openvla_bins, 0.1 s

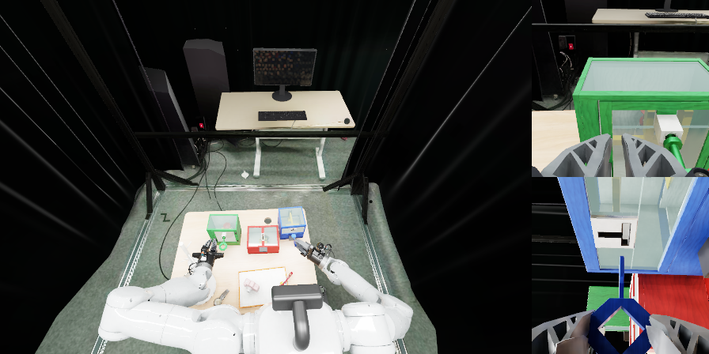R 162 363 1196, -79 -47 40, 1 64 77, 40. L -274 328 1127, 2 -51 86, 100 1 -2, 7. Camera 1274, -1 -64 -77

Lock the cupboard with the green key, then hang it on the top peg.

128 128 128 128 128 128 0 129 136 125 131 129 125 47
